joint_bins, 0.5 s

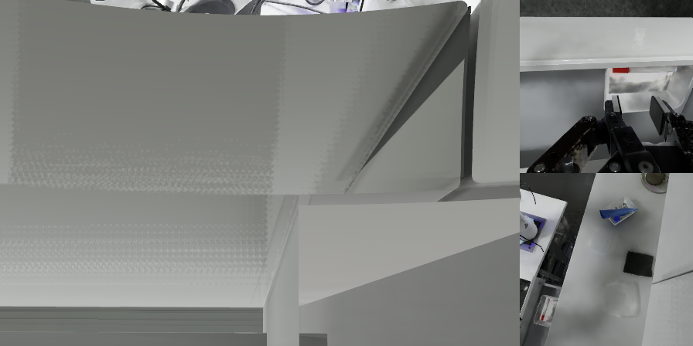R joints -51 22 -21 -118 35 128 -100, 515 238 -17, -16 28 -95, -99 -10 14, 35. Camera 251 711 1371, 2 -22 -97, -100 -7 0

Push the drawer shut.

98 127 130 108 176 130 58 102
